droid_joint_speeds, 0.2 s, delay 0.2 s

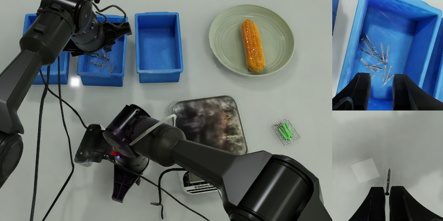R joints 48 121 -85 0 58 -19, 254 21 15, -1 0 -100, 95 -32 -1, 3. L joints -24 131 -116 -2 61 -32, 498 91 81, 29 -12 -95, 16 -97 17, 20. Camera -1 -2 856, 42 -5 -91, -3 -100 4

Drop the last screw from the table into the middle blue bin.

[0.00, 0.01, -0.01, 0.00, 0.00, 0.00, 1.00, 0.23, -0.69, 0.88, 0.00, 0.09, 0.43, 0.80]
